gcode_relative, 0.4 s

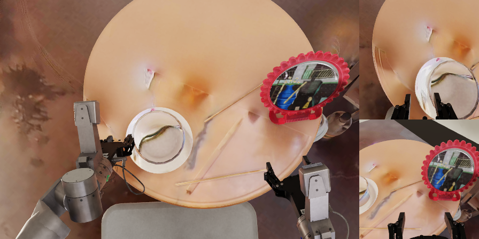R 259 -235 224, 80 11 -59, 14 -99 0, 70. L 345 129 126, 54 -20 -82, -2 -97 23, 40. Camera 147 -3 1199, 22 -1 -98, -4 -100 0

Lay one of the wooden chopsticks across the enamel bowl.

T2 G91 G1 X-21.9 Y35.8 Z16.5 A0.0 B0.2 C0.1 S50.4
